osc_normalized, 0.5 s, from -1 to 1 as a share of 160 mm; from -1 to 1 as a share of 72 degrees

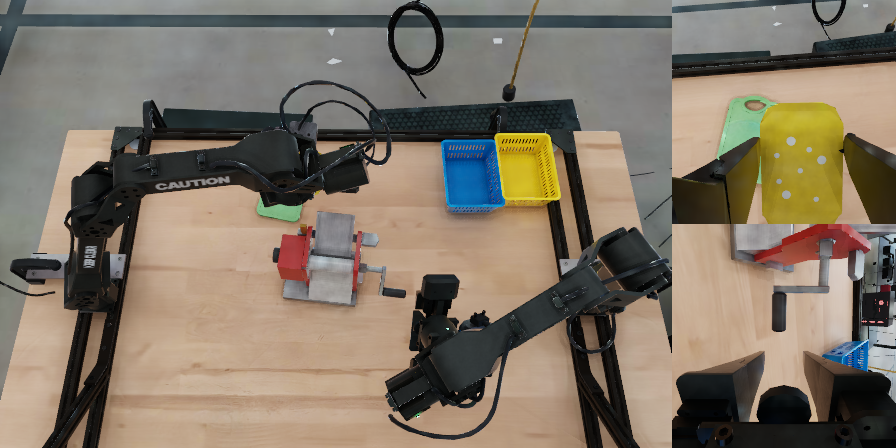R -37 -130 111, 71 18 -68, 70 -8 71, 35. L 180 59 207, 63 -5 -77, -8 -100 1, 46. Camera -297 2 1028, 41 1 -91, 1 -100 -1

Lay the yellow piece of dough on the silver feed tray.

[0.000, 0.000, 0.000, 0.000, 0.000, 0.000, 0.10, -0.189, -0.074, 0.268, -0.080, -0.114, 0.012, -0.11]
